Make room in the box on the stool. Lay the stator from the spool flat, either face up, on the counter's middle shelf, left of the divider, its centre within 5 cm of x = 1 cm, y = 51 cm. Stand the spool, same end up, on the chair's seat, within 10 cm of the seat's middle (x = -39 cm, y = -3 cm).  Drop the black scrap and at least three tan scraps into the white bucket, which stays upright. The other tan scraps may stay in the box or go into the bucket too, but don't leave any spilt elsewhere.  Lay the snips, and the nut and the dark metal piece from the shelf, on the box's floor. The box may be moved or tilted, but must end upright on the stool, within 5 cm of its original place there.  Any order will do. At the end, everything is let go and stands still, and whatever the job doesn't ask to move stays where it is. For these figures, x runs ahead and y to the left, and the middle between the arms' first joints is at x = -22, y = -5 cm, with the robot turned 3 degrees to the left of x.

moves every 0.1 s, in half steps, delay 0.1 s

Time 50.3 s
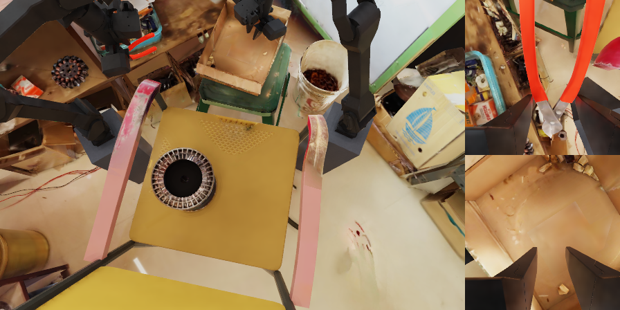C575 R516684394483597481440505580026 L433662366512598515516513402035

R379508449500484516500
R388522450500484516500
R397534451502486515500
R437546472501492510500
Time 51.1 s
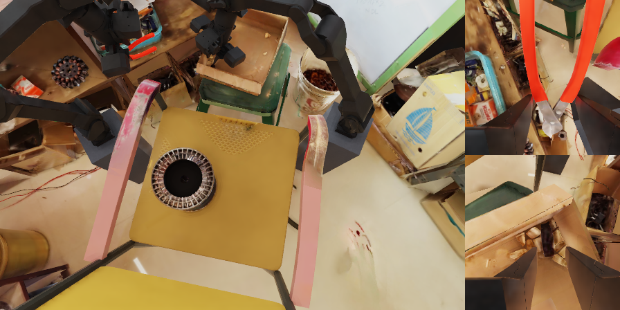C575 R487697382472594479430496572026 L433662366512598515516513402035

hold
hold
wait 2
R499520502
R495540504
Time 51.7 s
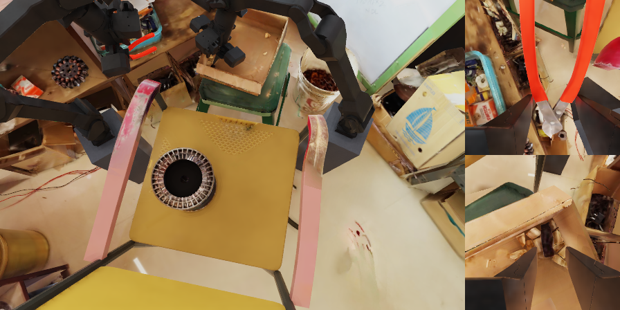C575 R486697382472594479430496572026 L433662366512598515516513402035

R495550504
R498550503
R499536502
R500526500
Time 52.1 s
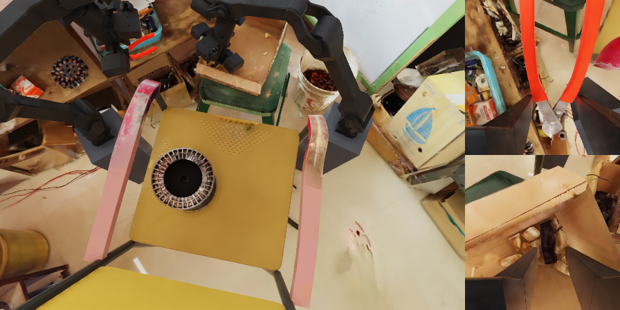C575 R486706382472594479430496572026 L433662366512598515516513402035

R500516500
R499512502
R500508500500500500495
R502506501500500500495
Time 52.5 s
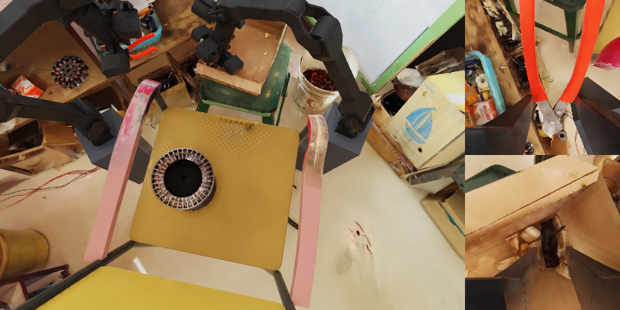C575 R486708382472593479430495572025 L433662366512598515516513402035

R501506498500500500492
R500506500500500500492
R502506501501500498492
R502506501499500497495
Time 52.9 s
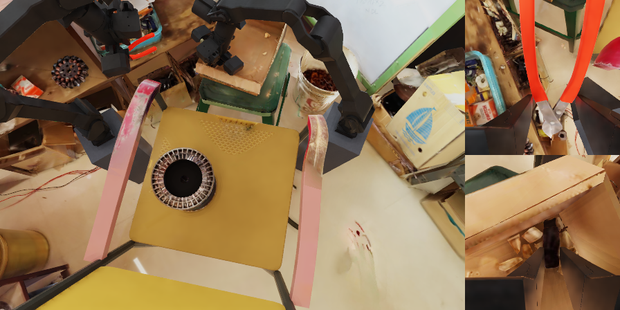C575 R486708382471593479430495571014 L433662366512598515516513402035

R500504500498500499495
R503504499500500500495
R503478499500500500506
R503450499
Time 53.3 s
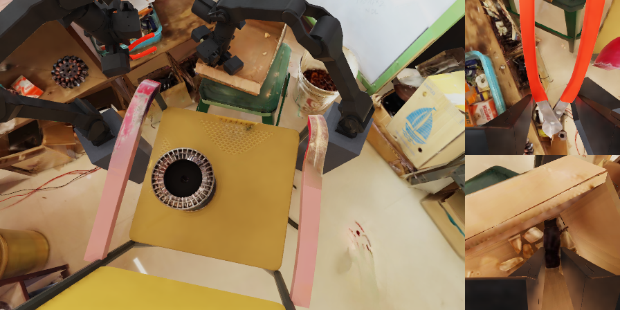C575 R485708382471593479430495571012 L433662366512598515516513402035

R500436500
R500436500
R500464500
R500486500
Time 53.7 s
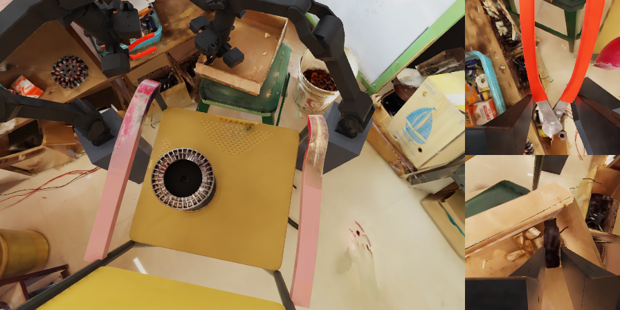C575 R486697382472594479430495571012 L433662366512598515516513402035

hold
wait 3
R528492512499504497500
R554484523499508495500
R591474538501514491500
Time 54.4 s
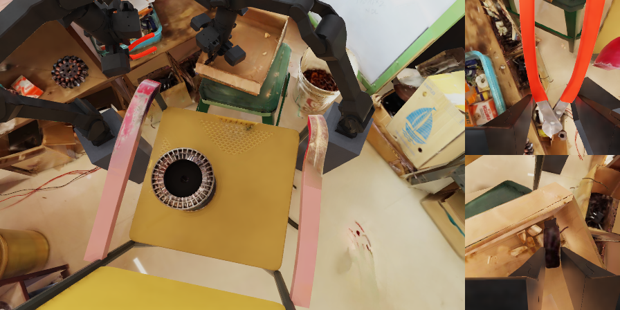C575 R490695384473594479432497573012 L433662366512598515516513402035

R613468548500518488500
R624468550500518488500
R627468549502518489500
R630474547502520489500
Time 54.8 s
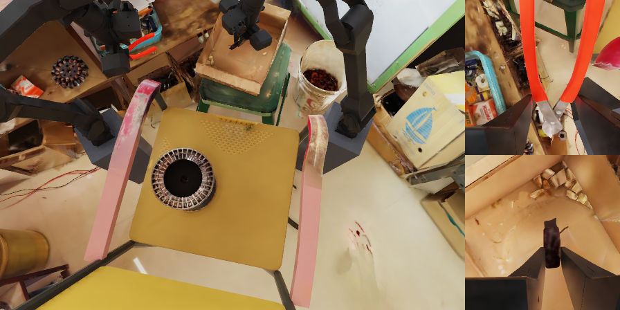C575 R514688394477596482441501581012 L433662366512598515516513402035

R630478547503522490500
R631486542503522490500
R633492542506522490500
R633512539506522490500
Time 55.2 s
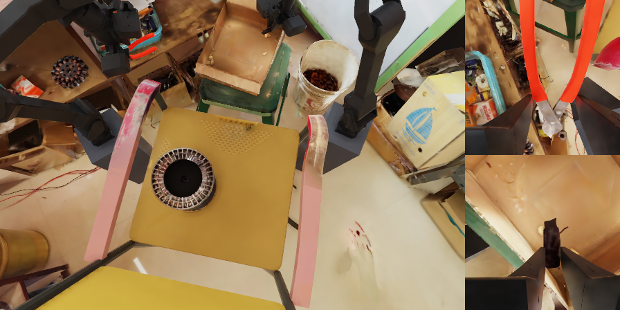C575 R540684402481597488454502589012 L433662366512598515516513402035

R632528541506522490500
R625548537506522490500
R624558534507522488500
R617572530510522487500
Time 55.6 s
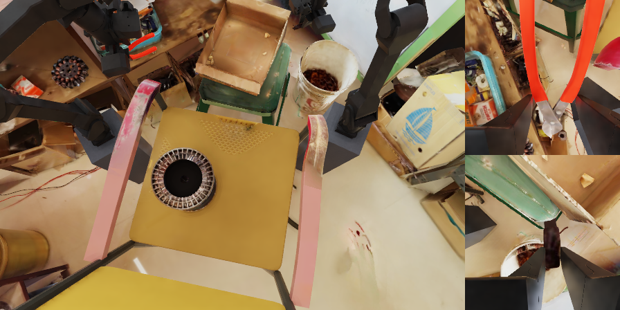C575 R563690408486599494467501594012 L433662366512598515516513402035

R614578528512522488500
R610584526512522488500
R608584522512520488500
R607586519512520488500
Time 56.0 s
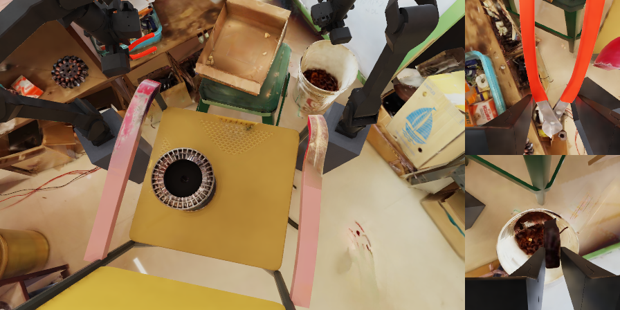C575 R585706413493600503481496598012 L433662366512598515516513402035

R604586517513520489500
R582568514511516490500
R560552508509512493500
R527524505505506496520
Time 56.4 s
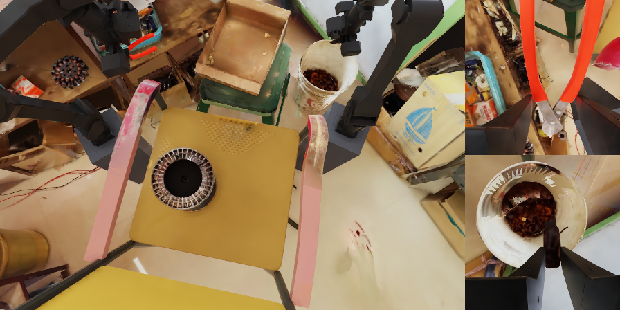C575 R604722416502599512493488599012 L433662366512598515516513402035

R508508498501502498520
R498500499500500500512
hold
hold
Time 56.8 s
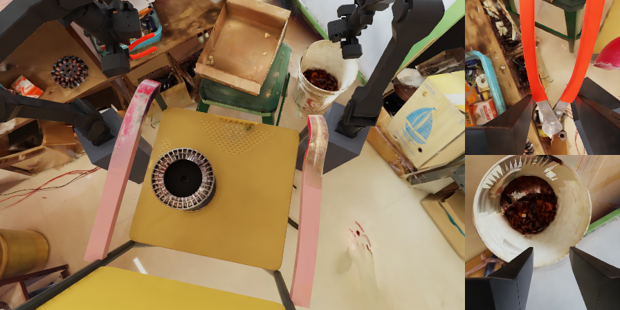C575 R605723416502599513494487599033 L433662366512598515516513402035

hold
hold
hold
hold
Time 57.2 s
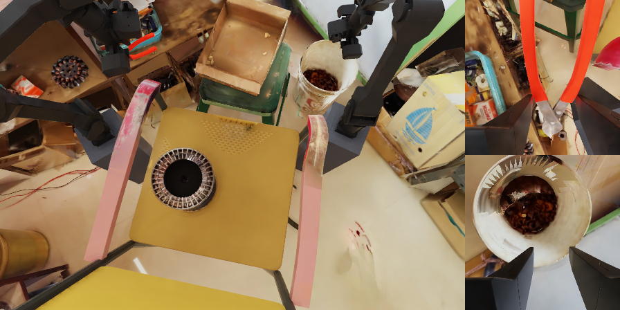C575 R605723416502599513494487599033 L433662366512598515516513402035

hold
R481482505494488499500
R459464506488478497500
R429438509484464495500
R412424508481456493500
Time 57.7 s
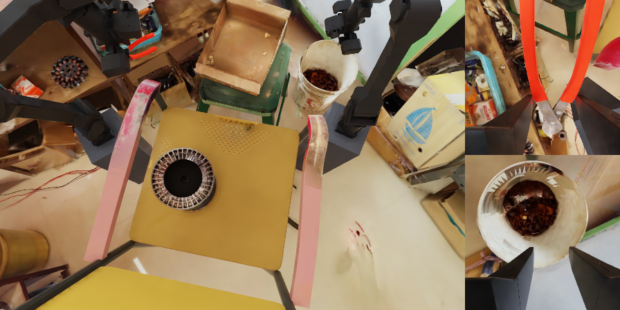C575 R598716417502600506481494598033 L433662366512598515516513402035

R401416506479450492500
R397416504481450493500
R395418496483448493500
R396420494488448493500
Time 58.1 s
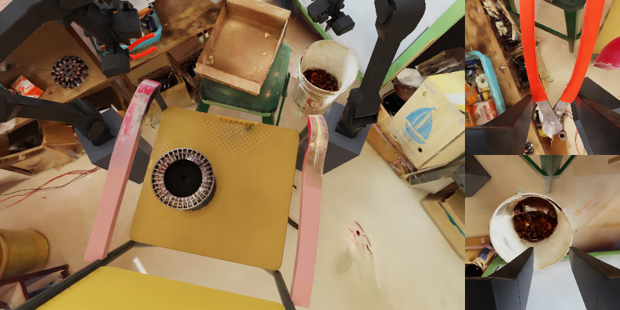C575 R578699420506600495448508585033 L433662366512598515516513402035

R393426485491448492500
R390432481492448493500
R382452479499444495500
R376470478502442497500
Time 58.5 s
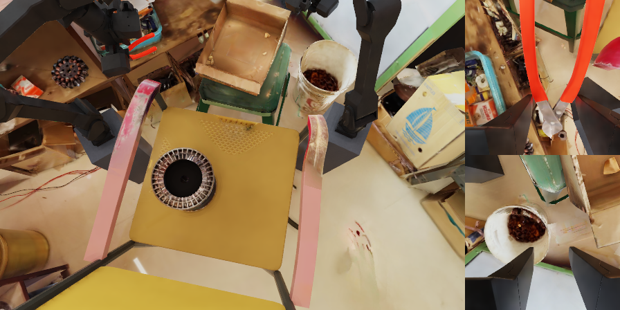C575 R556686418513599493421515560033 L433662366512598515516513402035

R385514486505446496500
R396546494506450497500
R443562499504472498500
R476560502503490499500
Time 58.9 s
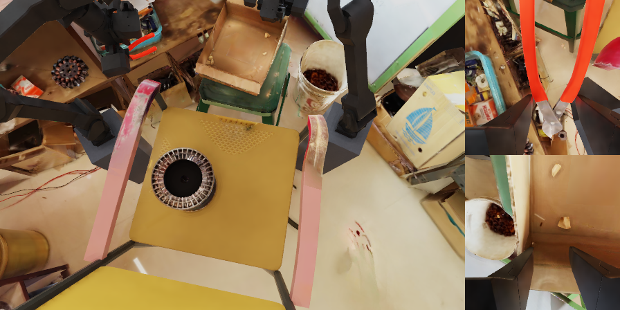C575 R535693417515599502406514531033 L433662366512598515516513402035

R499534502
R500512500
hold
hold
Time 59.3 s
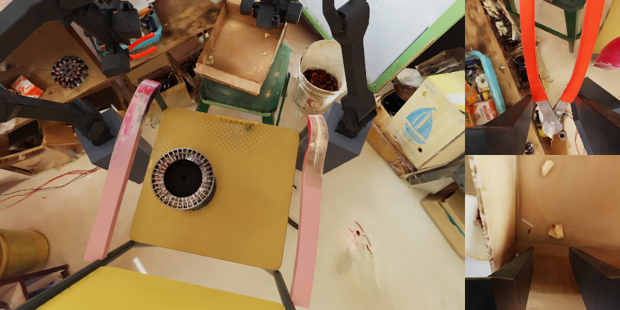C575 R536697418515599502406514532033 L433662366512598515516513402035

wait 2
R497520505505494499500
R497540510514490496500
R496550507511492497500
R497548505505496499500
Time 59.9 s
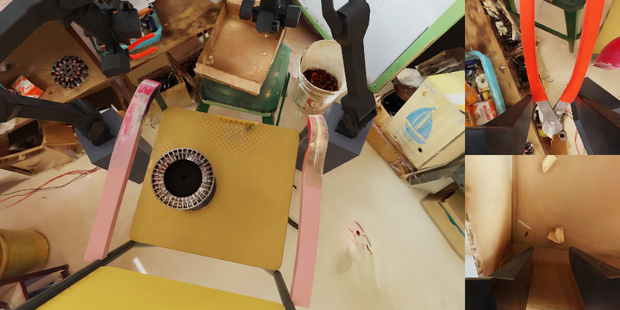C575 R535703419517598510405513528033 L433662366512598515516513402035

R499534502
R500524500
R499516502
R500510500
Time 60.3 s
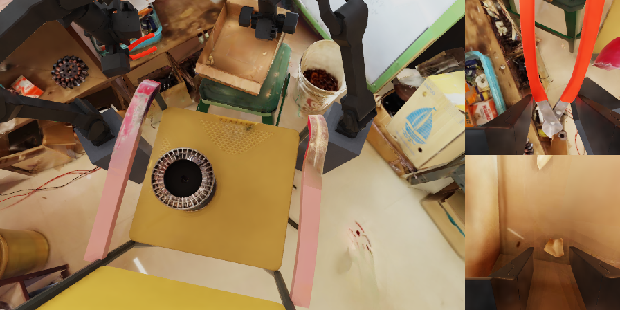C575 R535709418517598509405514528033 L433662366512598515516513402035

R498506499500500500495
R501506498498500499495
R500504500500500500492
R502502501500500500492
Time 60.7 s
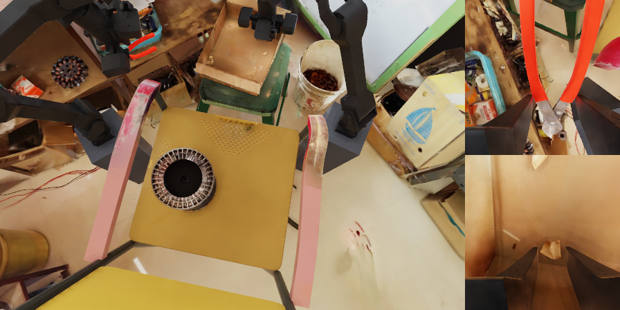C575 R535709419517598510405513528025 L433662366512598515516513402035

R503504499498500499495
R501502498499500497493
R502504501500500500492
R500502500500500500493
